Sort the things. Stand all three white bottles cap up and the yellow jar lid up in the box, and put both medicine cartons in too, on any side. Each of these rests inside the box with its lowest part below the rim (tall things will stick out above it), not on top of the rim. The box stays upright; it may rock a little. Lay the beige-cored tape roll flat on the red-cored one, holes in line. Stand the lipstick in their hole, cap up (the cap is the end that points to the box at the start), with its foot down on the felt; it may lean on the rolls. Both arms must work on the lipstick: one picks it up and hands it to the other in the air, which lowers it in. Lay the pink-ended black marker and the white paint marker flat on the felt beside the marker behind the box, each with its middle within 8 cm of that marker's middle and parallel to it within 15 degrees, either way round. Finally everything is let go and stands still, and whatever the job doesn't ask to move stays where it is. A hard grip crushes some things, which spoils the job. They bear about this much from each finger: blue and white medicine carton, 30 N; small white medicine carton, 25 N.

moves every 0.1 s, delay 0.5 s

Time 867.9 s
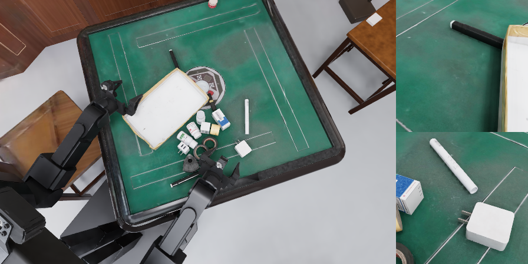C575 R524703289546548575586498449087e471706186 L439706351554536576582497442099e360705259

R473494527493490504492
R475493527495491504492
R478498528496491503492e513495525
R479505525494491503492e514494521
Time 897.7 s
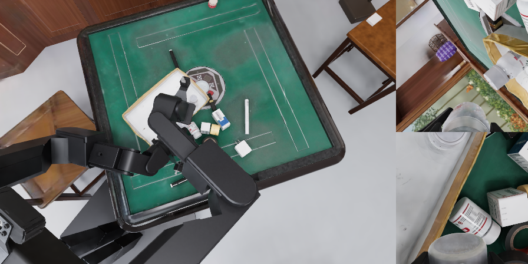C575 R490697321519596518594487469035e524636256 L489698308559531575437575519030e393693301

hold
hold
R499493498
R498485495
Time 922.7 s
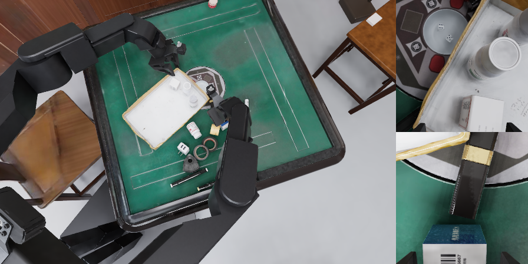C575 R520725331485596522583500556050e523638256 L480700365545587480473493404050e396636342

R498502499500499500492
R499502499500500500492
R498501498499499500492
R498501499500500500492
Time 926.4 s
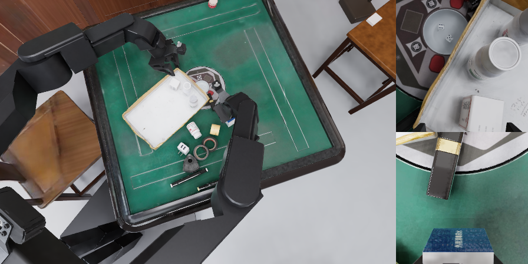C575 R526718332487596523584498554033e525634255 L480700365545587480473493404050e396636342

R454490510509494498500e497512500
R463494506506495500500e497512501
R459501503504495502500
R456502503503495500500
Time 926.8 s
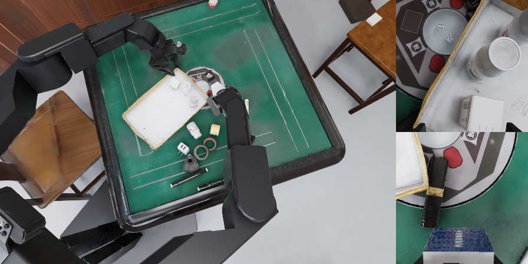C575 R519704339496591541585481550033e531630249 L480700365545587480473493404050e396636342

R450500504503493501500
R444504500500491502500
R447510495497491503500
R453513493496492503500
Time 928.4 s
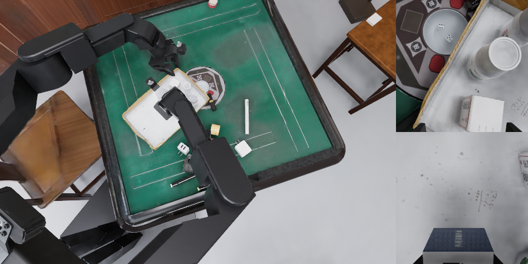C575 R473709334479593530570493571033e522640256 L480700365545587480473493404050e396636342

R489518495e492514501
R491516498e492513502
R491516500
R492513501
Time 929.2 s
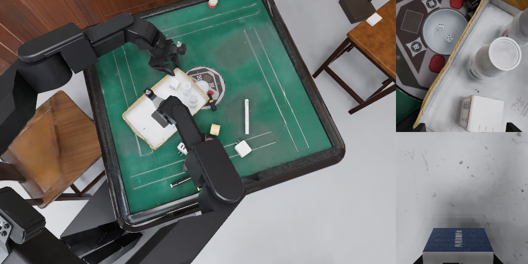C575 R469721329476595521567500574033e518646257 L480700365545587480473493404050e396636342

R496510499
R495508499
R492506499
R492506499
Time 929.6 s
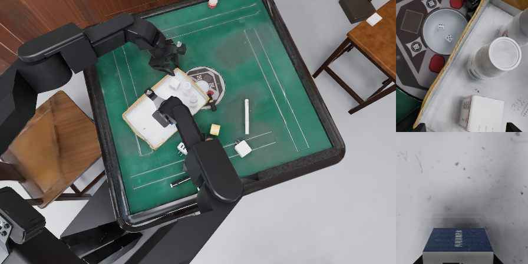C575 R469722330476595522567500574033e518647258 L480700365545587480473493404050e396636342

R492506499
R492506499
R493505499
R496504498
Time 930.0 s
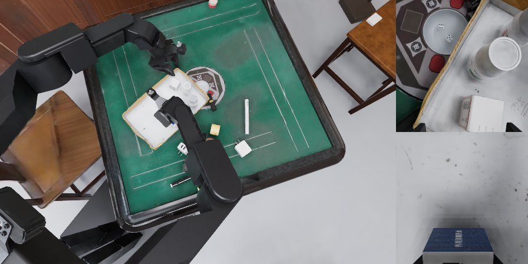C575 R470722330476595522568500574033e518647258 L480700365545587480473493404050e396636342

R500503498
hold
hold
hold
R500502500
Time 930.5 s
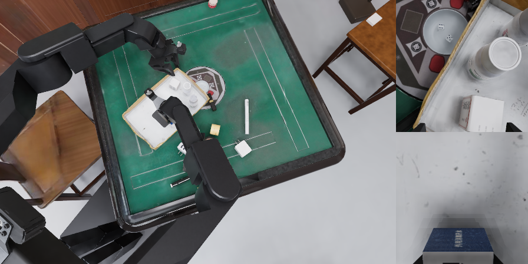C575 R468723330476595522567500574033e517648258 L480700365545587480473493404050e396636342

R500504500
R502502501501500500518
R502499501501500499518
R504496501501501499512
R505495502
R505487501
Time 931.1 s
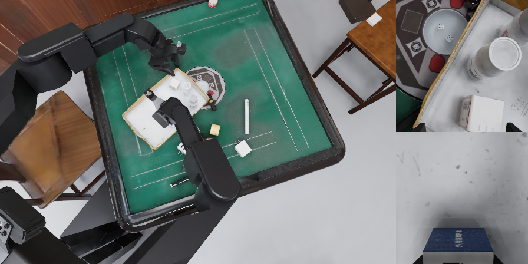C575 R469724330476595521567500574033e516648258 L480700365545587480473493404050e396636342

R505480501
R505472501
R505469501502501502500
R512470492505504505500
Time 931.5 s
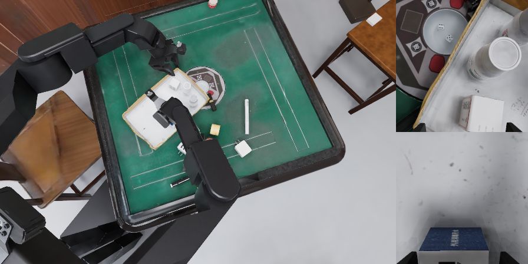C575 R469725330477595522567499574050e516648258 L480700365545587480473493404050e396636342

R519472483507506507500
R528477475507506508500
R527482474507505507500
R519486477505504506500e523507460
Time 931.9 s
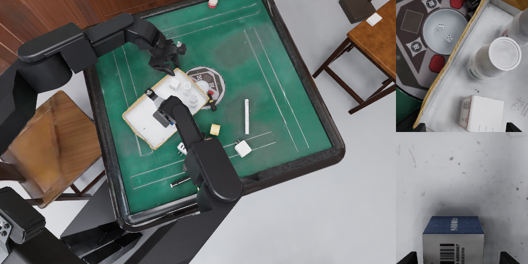C575 R470720330479595521567498574050e519646257 L480700365545587480473493404050e396636342

R518487478506503506500e520508460
R522487479508504507500
R525489478506504505500
R529492478505505504500
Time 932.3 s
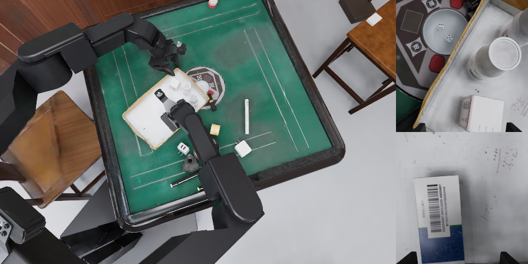C575 R481712323474591532574497567050e530645244 L480700365545587480473493404050e396636342

R526492478507505505500
R525493478506505505500
R525498479504505504500
R520499486505504503500
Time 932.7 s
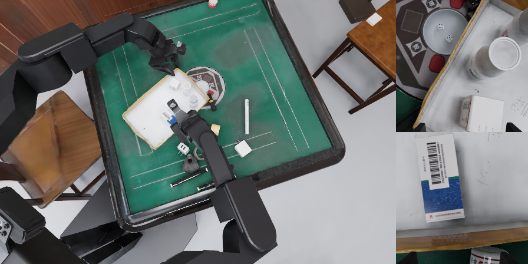C575 R488710316469586540578499563050e537647230 L480700365545587480473493404050e396636342

R516499489504503503500
R515499489503503502500
R510501496502503502500e500505488
R504503499
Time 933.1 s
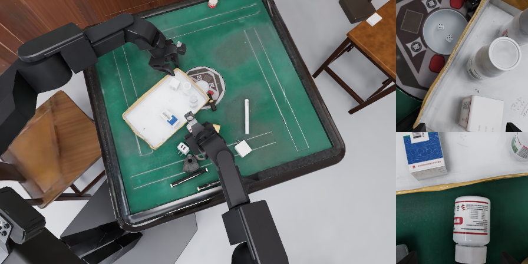C575 R499709308467581548582500557050e542646217 L480700365545587480473493404050e396636342

R499504502502500501500
R502502503
R501502505
R498502506
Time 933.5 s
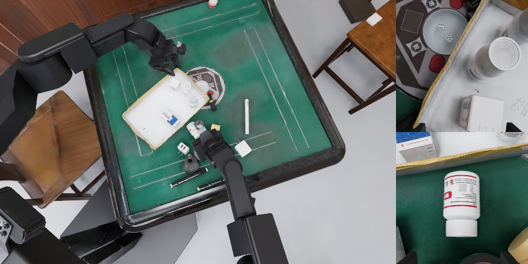C575 R503711304466578553584500554050e543647210 L480700365545587480473493404050e396636342

R496503506
R496504505
R499502503
R500500502
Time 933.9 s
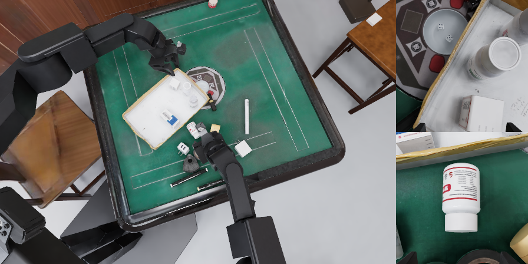C575 R504713304465577554584500554050e542649209 L480700365545587480473493404050e396636342

hold
hold
R500499501
R500499501
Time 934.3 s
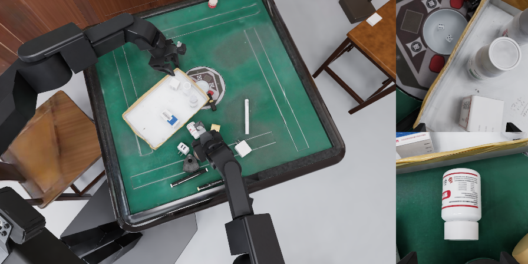C575 R503714305465577554584500554050e542650210 L480700365545587480473493404050e396636342

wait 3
R497506506
R494512512
R490518514
R491519513
R493521509
R495520507
R496515505
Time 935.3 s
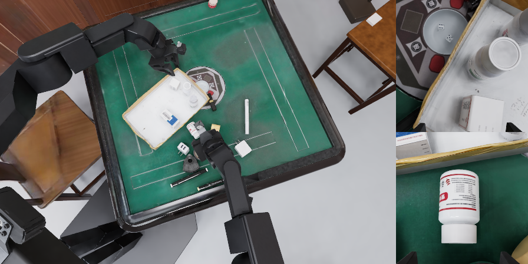C575 R502716307465576554584500554050e541651212 L480700365545587480473493404050e396636342

R497510503
R499507501
R499506499
R499505498
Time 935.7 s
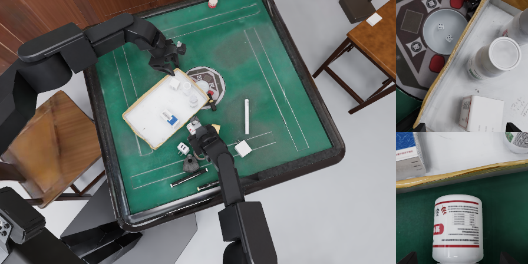C575 R499722312465576555584500554050e538655218 L480700365545587480473493404050e396636342

R499503498
R499503499499500500495
R499503499499500500495
R499502499499500500492
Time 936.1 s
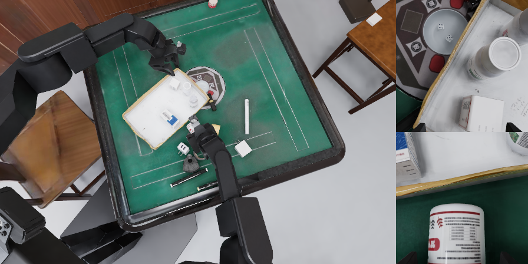C575 R498725314465576555584500554050e536657221 L480700365545587480473493404050e396636342

R499500499499500500492
R499500500500500500492
R499499500500500500492
R499499500500500501492
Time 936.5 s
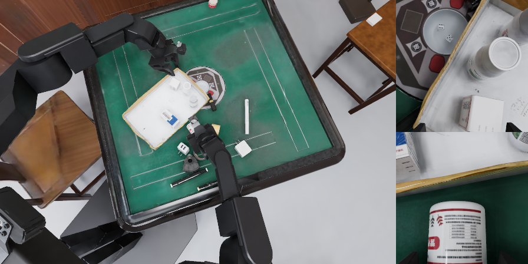C575 R498725314465576555584500554047e536657221 L480700365545587480473493404050e396636342

R499499500500500500495
R500500500500500500495
R504491501501500500506
R510483501501501499500
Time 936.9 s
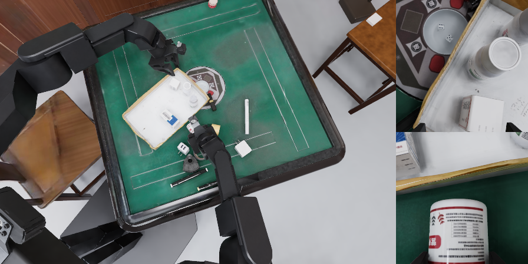C575 R498726314465577554584500554036e536657221 L480700365545587480473493404050e396636342

R512479500
R511475500
R511470500
R510467501
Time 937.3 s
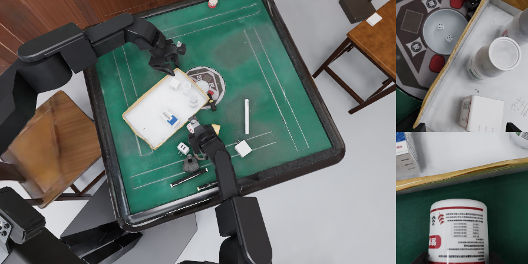C575 R498726314465577554584500554036e536657221 L480700365545587480473493404050e396636342

R508474502503501500500e505495490
R507484502503501500500e503499492
R504492501
R503497497
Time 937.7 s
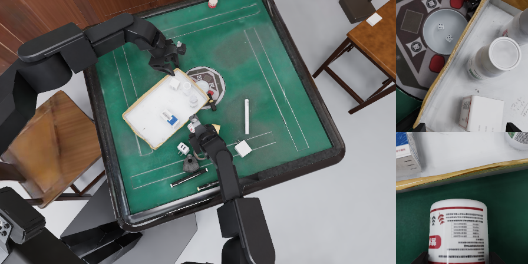C575 R499722313466578553584500554036e537655220 L480700365545587480473493404050e396636342

R503496498
R504496498
R504496499
R503498499
